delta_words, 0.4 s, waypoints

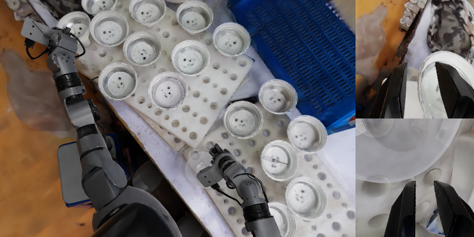R 117 826 84, -20 89 41, -63 -43 64, 20. L -379 703 425, -53 62 57, 45 -36 82, 30. Camera 849, 0 97 23, 100 0 0

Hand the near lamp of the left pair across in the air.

R right 3 up 32 near 15 tipaway 11 cw 7 tipleft 7 open 3 L right 0 open 2
